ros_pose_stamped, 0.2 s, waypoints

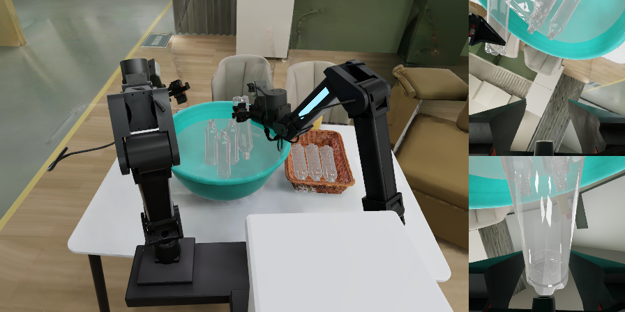R 474 51 305, 83 52 -21, -47 85 24, 49. L 371 253 397, 84 -32 -44, 12 90 -43, 55. Camera -466 128 847, 78 -5 -62, -5 -100 1
right_pose: {position: {x: 0.4742, y: 0.0514, z: 0.3049}, orientation: {x: -0.120, y: 0.769, z: 0.247, w: 0.577}}
right_gripper: {position: 0.0493}
left_pose: {position: {x: 0.3715, y: 0.2529, z: 0.3969}, orientation: {x: -0.053, y: 0.847, z: -0.221, w: 0.481}}
left_gripper: {position: 0.0553}

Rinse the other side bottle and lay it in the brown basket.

right_pose: {position: {x: 0.4636, y: 0.0557, z: 0.2825}, orientation: {x: -0.142, y: 0.747, z: 0.235, w: 0.606}}
right_gripper: {position: 0.0081}
left_pose: {position: {x: 0.3745, y: 0.2558, z: 0.3944}, orientation: {x: 0.013, y: 0.879, z: -0.175, w: 0.444}}
left_gripper: {position: 0.0558}
